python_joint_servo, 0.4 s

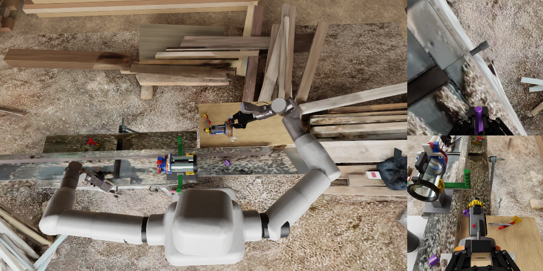R joints 86 53 -97 -71 55 -1 70, 476 -156 283, -4 80 -60, 100 4 -1, 26. L joints -84 82 134 -66 22 -39 -28, 246 601 16, -3 -4 -100, -86 51 0, 11. Camera 55 -8 1349, 32 0 -95, -3 -100 -1
right.servo_j([1.495, 0.929, -1.698, -1.245, 0.957, -0.024, 1.223])
right.gripper.move(0.026)
left.servo_j([-1.469, 1.426, 2.347, -1.154, 0.386, -0.678, -0.496])
left.gripper.move(0.011)

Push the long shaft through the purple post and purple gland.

right.gripper.move(0.000)
left.servo_j([-1.551, 1.509, 2.301, -1.221, 0.401, -0.714, -0.615])
left.gripper.move(0.000)
